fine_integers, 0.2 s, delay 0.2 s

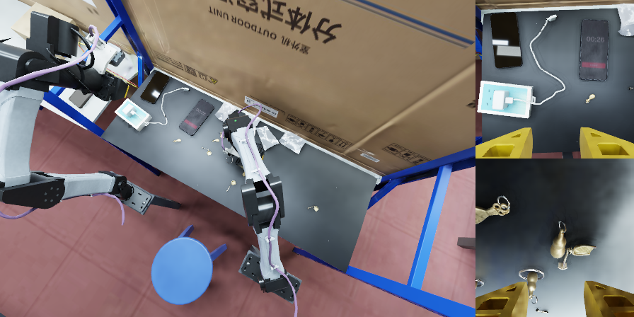R 329 -86 46, -1 -45 -89, 100 -3 0, 31. L 275 350 322, 49 -2 -87, -3 -100 0, 26. Camera 108 -114 847, 25 12 -96, 47 -88 1
32868,-8586,4560,19947,19349,-4746,3144,27479,34974,32189,30296,-507,7969,2565

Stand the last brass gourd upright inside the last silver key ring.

33061,-8300,3687,19660,19554,-4839,3246,27451,34954,32208,30297,-522,7972,2594
